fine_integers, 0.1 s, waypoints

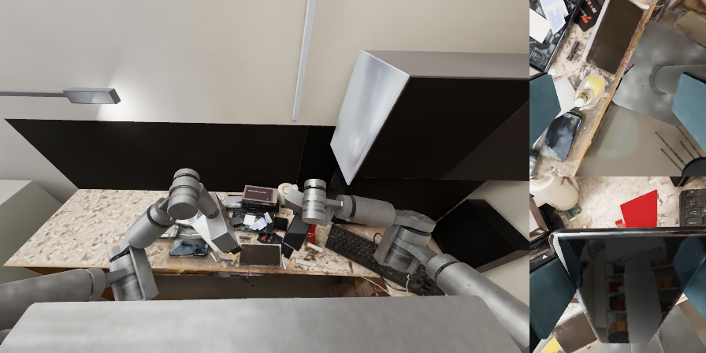R 454 -171 187, 31 -14 -94, -53 -84 -5, 73. L 350 92 221, 1 -24 -97, -92 -39 8, 82. Base. Camera 72 1 774, 71 -2 -70, -2 -100 2
45411,-17103,18655,29242,-8644,5371,7333,34977,9198,22068,24585,-16081,2130,8199,0,0,0

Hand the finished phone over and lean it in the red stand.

46423,-18202,19323,29175,-7921,6255,6199,34967,9185,22067,24485,-16156,2021,8130,-2,-1,0
